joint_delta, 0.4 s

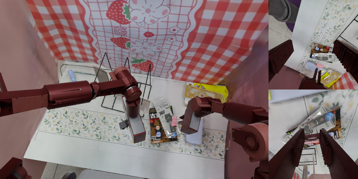R joints 51 98 -70 -105 9 -24 -67, 408 -243 123, 4 24 -97, -98 21 2, 23. L joints 129 -98 -137 -84 24 -64 11, 287 -11 295, -11 -2 -99, 90 42 -11, 68. Camera 85 -44 1146, 41 6 -91, 14 -99 0

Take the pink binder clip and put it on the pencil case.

R450515398485450580600493 L500500500500500500500499
